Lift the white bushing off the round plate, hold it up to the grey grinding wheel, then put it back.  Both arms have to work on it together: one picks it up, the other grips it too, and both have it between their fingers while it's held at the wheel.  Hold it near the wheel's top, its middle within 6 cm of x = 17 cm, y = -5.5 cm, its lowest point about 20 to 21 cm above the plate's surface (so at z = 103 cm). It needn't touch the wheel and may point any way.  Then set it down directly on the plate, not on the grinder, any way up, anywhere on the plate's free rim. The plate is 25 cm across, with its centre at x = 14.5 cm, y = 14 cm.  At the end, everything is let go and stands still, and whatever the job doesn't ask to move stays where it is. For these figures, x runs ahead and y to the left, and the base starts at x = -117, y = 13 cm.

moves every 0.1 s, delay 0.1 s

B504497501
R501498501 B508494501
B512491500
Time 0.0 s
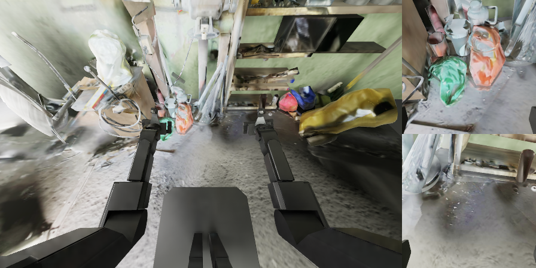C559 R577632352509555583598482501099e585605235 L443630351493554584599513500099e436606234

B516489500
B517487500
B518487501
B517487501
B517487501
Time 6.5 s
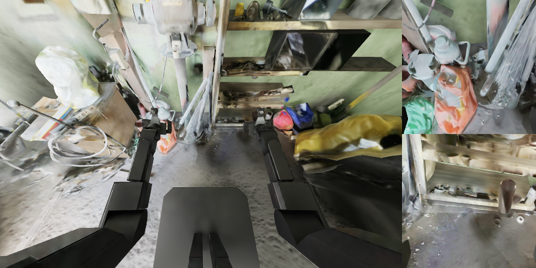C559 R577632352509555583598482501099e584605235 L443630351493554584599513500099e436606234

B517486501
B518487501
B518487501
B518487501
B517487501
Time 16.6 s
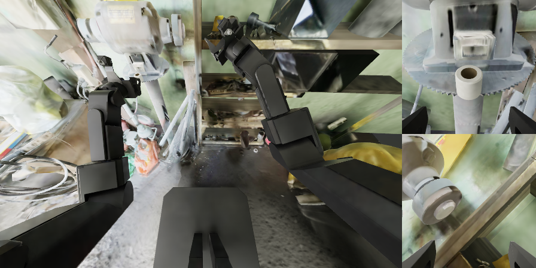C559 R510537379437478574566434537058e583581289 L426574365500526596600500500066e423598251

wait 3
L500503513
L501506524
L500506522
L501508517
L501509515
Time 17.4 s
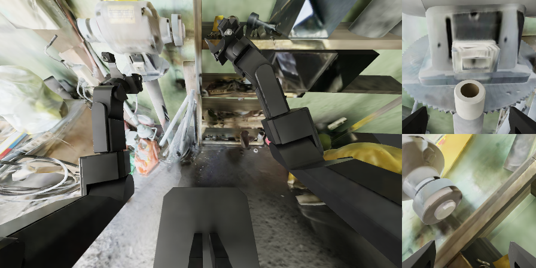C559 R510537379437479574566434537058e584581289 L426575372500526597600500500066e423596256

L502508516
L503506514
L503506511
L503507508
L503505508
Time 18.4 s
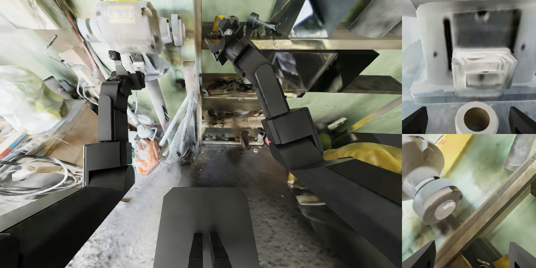C559 R510537379437479574566434537058e584581289 L425578381500526596600500500066e423594262

L505502500
L505502500
L505502500
L504501500
hold
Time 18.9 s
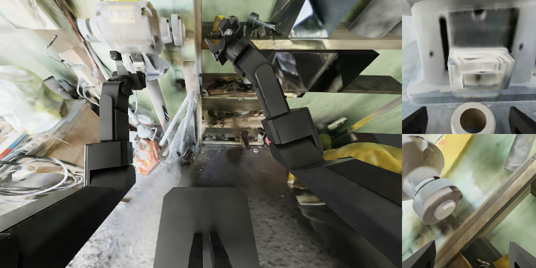C559 R510537379437479574566434537058e584581289 L426578381500526596600500500066e424594263

hold
hold
L500501500500500499460
L500501500500500500460
L500501500500500500460
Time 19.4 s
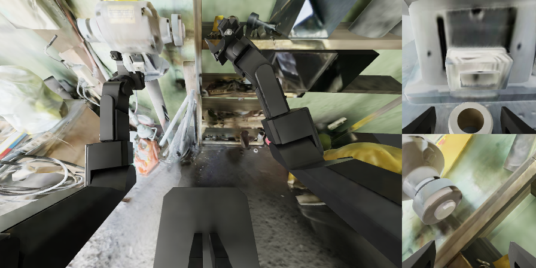C559 R510537379437479574566434537058e584581289 L426578382500526596600500500032e424594263

L500501499500500500468
L499501499500500500470
L500501500500500500470
L500500500500500500470
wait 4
L500492494501502497490
L500484488501504495490
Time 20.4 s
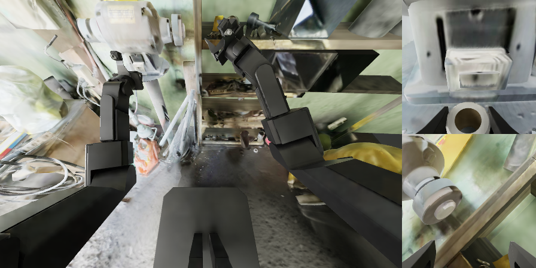C559 R510537379437479574566434537058e584581289 L427578381502527596600498498031e424594262

L499474485503507492490
L498472483504509490490
L495473484502510490490
L495473484501511489490
L499470488501510488490
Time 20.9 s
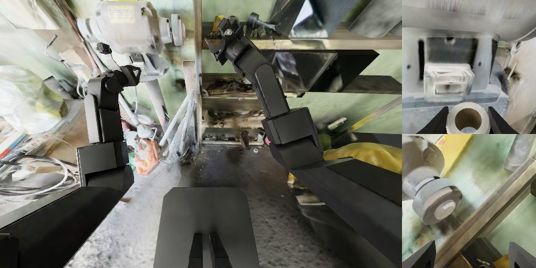C559 R510537379437479574566434537058e584581289 L431568375527522594595477479031e422593262

L501468491500510488490
L506461496499511487490
L507457499499510488490
L510458503497508488490
L514462506495507488490
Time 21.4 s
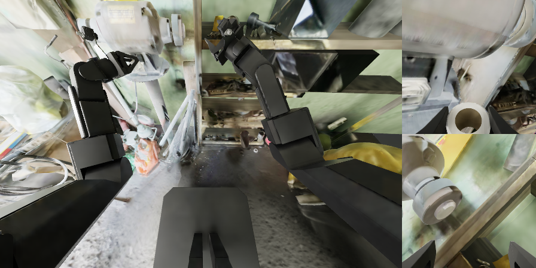C559 R510537379437479574566434537058e584581289 L437553372550520584580451465031e422589269

L512470505498505492490
L518472509497505493490
L521475511493505492490
L527466515494505492490
L528466517494504493490
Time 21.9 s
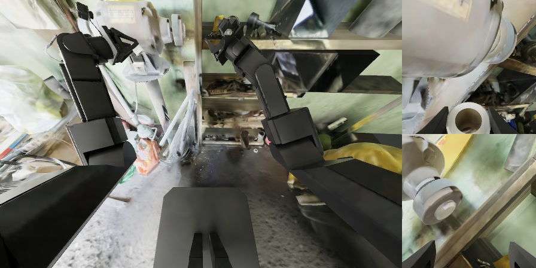C559 R510537379437479574566434537058e584581289 L444542377557521579570438466031e425583279

L527473519492502495490e501474529
L526477521491501496490e499471528
L517484513495502499490
L513483515494500499490
L517486519490498498490
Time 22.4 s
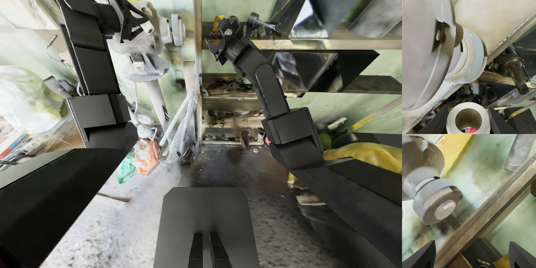C559 R510537379437479574566434537058e584581289 L454533384560528575565429475031e428572292

L528479524490498498490e506464529
L523482516494500499490e500472519
R496499502 L517489517492499501490
R492498504 L516492522488495500490
R489498505 L521489523489496501490
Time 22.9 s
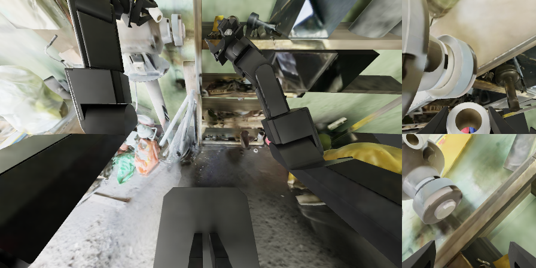C559 R510538380437479575566434537058e582580290 L462528395555540573565424493031e431559302

R479494510 L528486522488497501490
R467492514 L523495524483494501490e513451523
R460491518 L519500522483495502490e510453519
R462492519500500500500 L514501516486496503490
R468496519 L508504512488495502490
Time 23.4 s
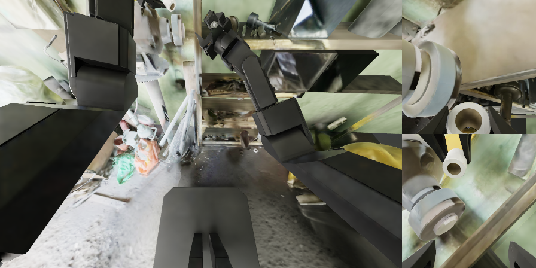C559 R497534388438478575566435536058e574575296 L473524405549558565565426517031e438540312

R479499512 L505505508492497501490
R483499510 L505503505494498501490
R485497511 L502503504493497501490
R483495511 L503502503494498502490e500479503
R482494507 L504500503495498501490e499480503
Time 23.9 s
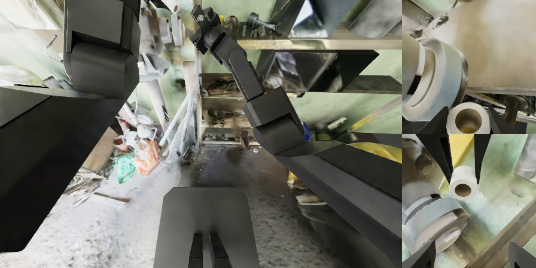C559 R491533393438479576566435537058e568571301 L476527407547566559565429528031e441533314

R486497506 L498500503496498502490
R489499506e496490507 L495500503497498501490
R489498505e497489507 L496500502497498501490
R489497503 L497500501497498501490
R492497505 L499499501497498501490
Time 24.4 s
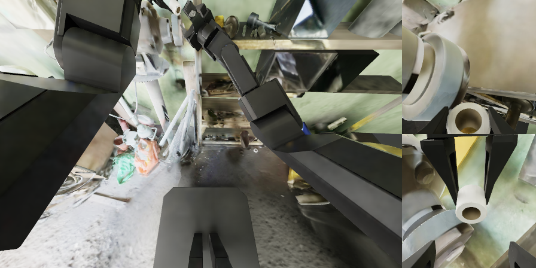C559 R487532396438479575566434536058e565567304 L476529407544570557565432534031e441528315

R492498505 L501498501498499501490
R491497502 L502498500e498490501
R491496498 L501497500e497492500
R493497497 L495496501
R493497498 L493494501
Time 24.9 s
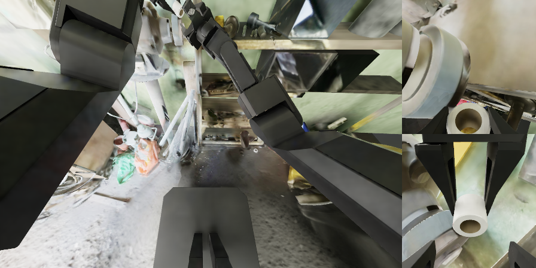C559 R487533398438480576566434536058e564565305 L479530407543572554566434535031e442526315

R494498498 L493495501
R494497498 L494496501
R495497498 L495497501
R497498499 L496498501
hold
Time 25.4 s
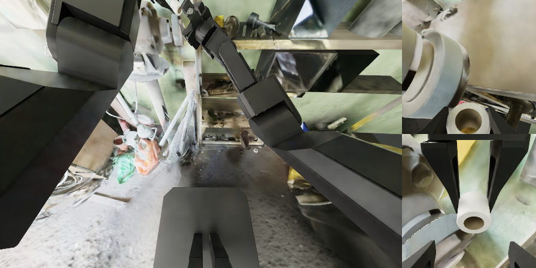C559 R485532398438479575566434537058e563565305 L477528407542572556566434535031e441525315

L499502500
hold
hold
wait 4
R495497504
R491495508
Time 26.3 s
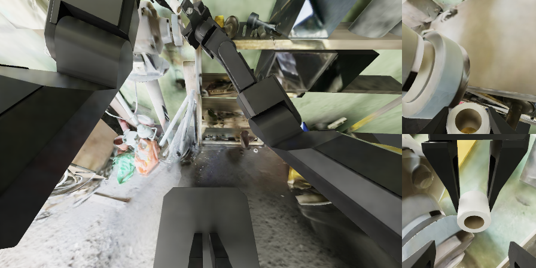C559 R484531398437479575566435537058e562564306 L477528407542572556566434535031e441525315

R490493509
R492496508
R497501506
R498503506e502491505
R497502506e502489505
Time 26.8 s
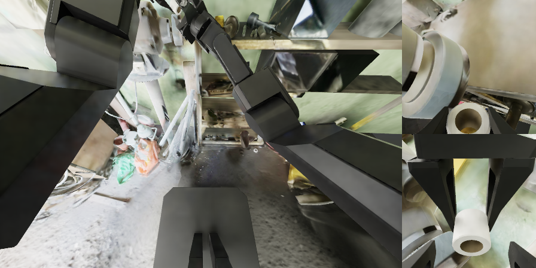C559 R480529401437478575566435537058e559560308 L477528407542572555566434535031e441525315

R497500507
R500500509
R501503507
R499503503
hold
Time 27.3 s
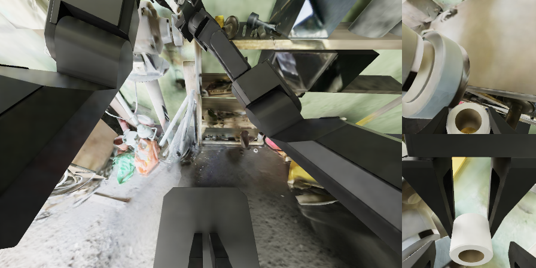C559 R479528403437479575566434536058e559557310 L477528407542572555566434535031e441525315

hold
hold
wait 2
R501501501500501500460
R501501501500501500460
R500501500500500499460
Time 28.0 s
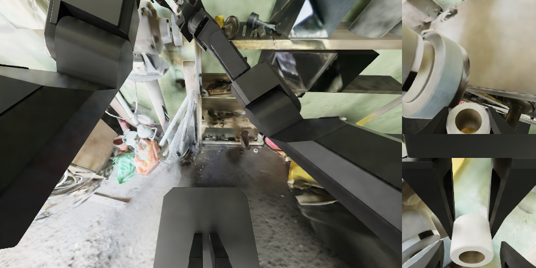C559 R479528403438479575566434536031e558556310 L477528408543571555566434535031e441525315

R500501500500500500470
R500500500500500500470
R500501500500500500470
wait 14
R500500500500500500524
R500500500500500500524
R500500500500500500522
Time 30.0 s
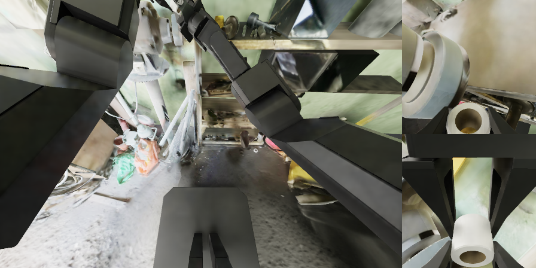C559 R479528403438479575566434536051e558557310 L477528407543572555566434535031e441525315

R500500500500500500505
hold
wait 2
R506502493
R512504486
R520504475 L500498499502501500490
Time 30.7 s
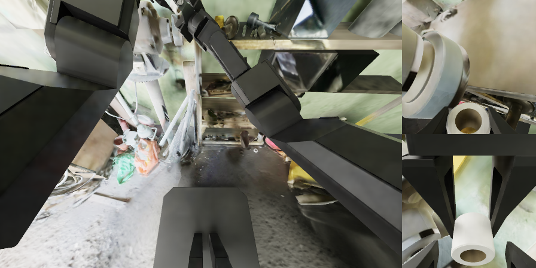C559 R479529401437479575566434537053e561559308 L477528407543572555566434535031e441525315

R530506472 L499496499504502499490
R533504470 L498493499506502499490
R521498477 L500497498505502499490
R520496477 L501497496506503499490
R526497475e529513485 L500495495509504498490e485515495
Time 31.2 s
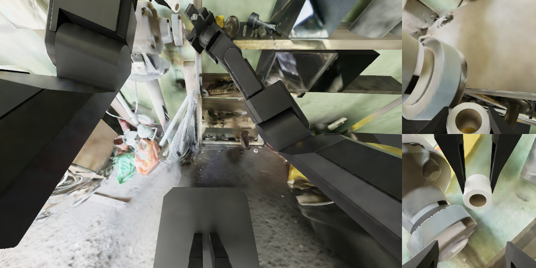C559 R489534391437481575565434537053e572569302 L476526407544567559567431529031e438528314

R535500471e536517480 L497494494511505497490e482518493
R528503480 L492497495507502501490
R522501479 L495498490509504500490
R524497475 L497495486515508499490
R523496478 L494498487512506498490
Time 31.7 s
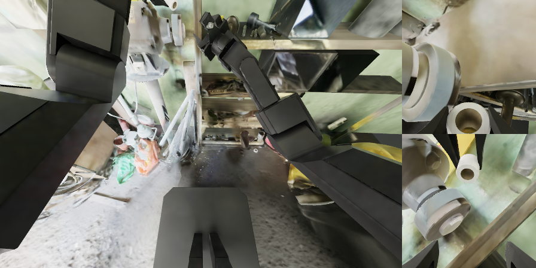C559 R500536382436480574565434538053e582574295 L474523404551555566567426509031e431537310

R527500485 L485505483512504498490
R521498485 L487501477517507498490
R514497486 L482508470518507499490
R510497493 L476516470515505500490
R505496496 L483510475512504500490
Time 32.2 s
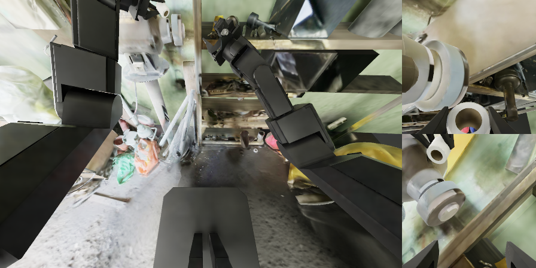C559 R508537378437480575565434537053e588576290 L465528394558537572565426485031e421555300

R503495496 L485510477512503501490
R503495496 L485512476513503502490
R503495496 L479521473512501503490
R503497497 L486517483507500501490
R503500498 L488515485507499503490
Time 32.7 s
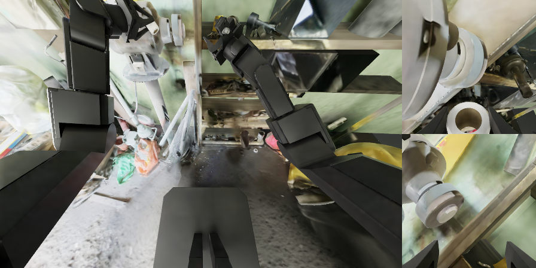C559 R509536377437479575566434536053e589576290 L456537385559527576568432472031e413569286

R502501499 L488514484511499505490
L481524479511497507490
L479536483508493509490
L483533486508492511490
L491518489506495508490
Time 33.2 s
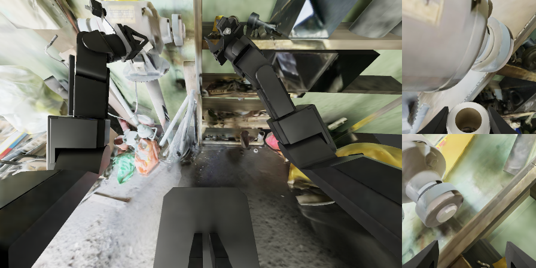C559 R509536377437479575566434536053e589577290 L448549378548519585579449467031e408577272

L492519493505494509490
L491521496507490512490
L494530496504489513490e503513485
L499533498502490514490
L502525503502490512490
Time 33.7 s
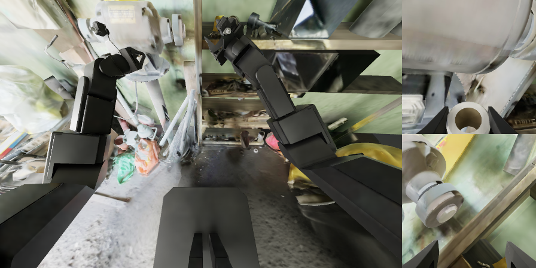C559 R509536377437479575566434536053e589577290 L440559378526520594593470480031e407581266

L506523505501489512490
L510526507499489511490
L513529508497490511490
L511521506497495506490
L510517506497496504490
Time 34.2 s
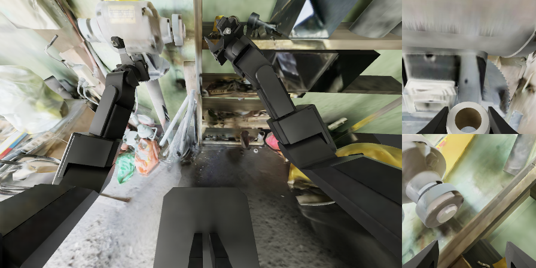C559 R509536377437479575566434536053e589577290 L439569381502524597600491500031e411583267

L505515507498494505490
L510514508498496503490
L511510507499497502490
L507505506500497502490
L508506506500498501490
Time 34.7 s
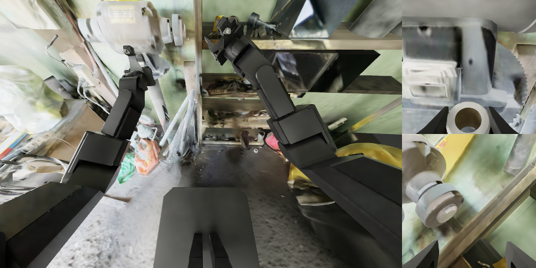C559 R509536377437479575566434536053e589577290 L438576383491527596599499510031e414585269

L508506506500499501490
L509503505
L508502504500500500490
L508502504
L509503504500500500490
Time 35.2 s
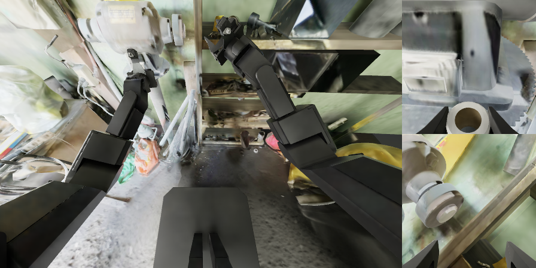C559 R509536377437479575566434536053e589577290 L438578384489527596599500512031e415585270

L508502503
L508502503
L508501502
L508501502
L508501502
L508501502
L507501502
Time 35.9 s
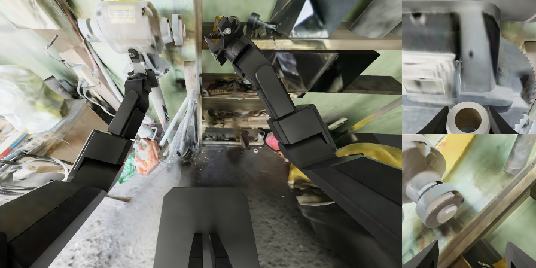C559 R509536377437479575566434536053e589577290 L439578385488527596599500512031e416585271

L505501501
L503501501
L502501500
L502501500
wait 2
L500501500500500500525
L501501500500500500525
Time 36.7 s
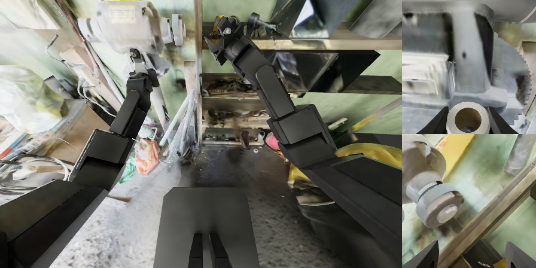C559 R509536377437479575566434536053e589577290 L440578385489527596599500512041e417585271

L500501500500500500523
L498499500501500500505
L496498499
L496499499
L497499499
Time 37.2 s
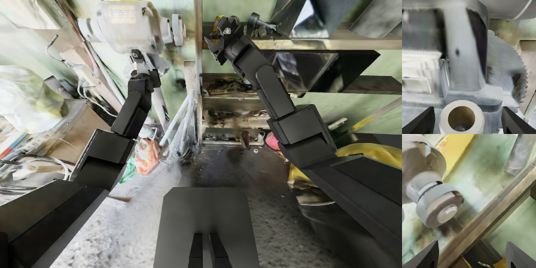C559 R509536377437479575566434536053e589577290 L441579385489527596599500511054e417586270

L499495489
L501491479
L503481466
L501475460
L501469465
L502470473503501500500
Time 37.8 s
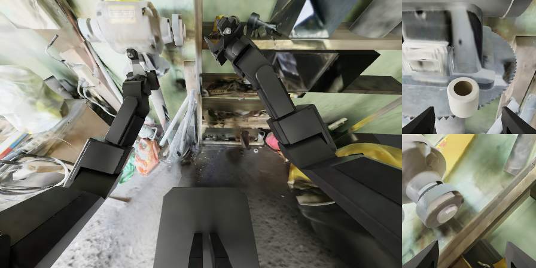C559 R509536377437479575566434536053e589577290 L443571371490528595599500511054e414587266

L501481485
L498492493
L496500497
L496500497
L496501497
L496501497
L496500497
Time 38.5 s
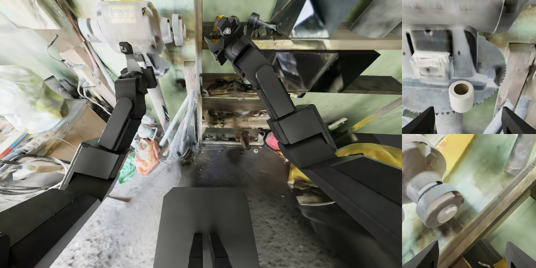C559 R509536377437479575566434536053e589577290 L443568369490527596599499511054e413587264

L498499499
L499498499
hold
hold
hold
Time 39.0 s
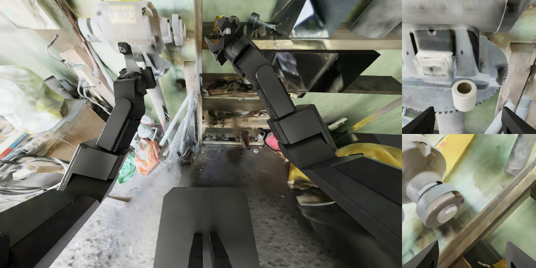C559 R509536377437479575566434536053e589577290 L443567369490526596599500511054e412587264

hold
hold
hold
hold
hold
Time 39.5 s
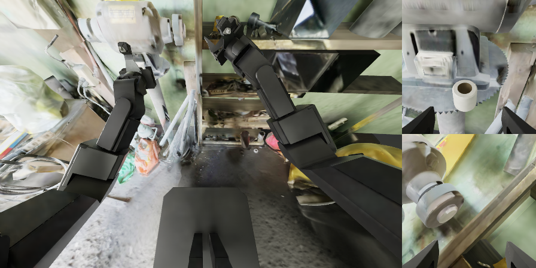C559 R509536377437479575566434536053e589577290 L443567369490526596599500511054e412587264

hold
hold
hold
hold
hold
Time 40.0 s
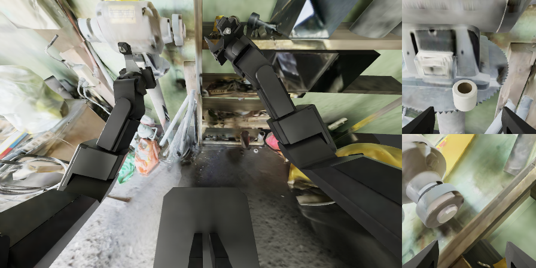C559 R509536377437479575566434536053e589577290 L443567368490526596599500511054e412587263

hold
hold
hold
hold
hold
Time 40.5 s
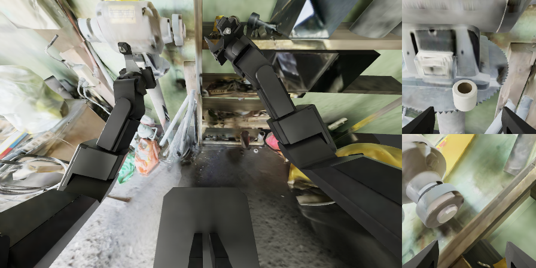C559 R509536377437479575566434536053e589577290 L443567368490526596599500511054e412587263

done
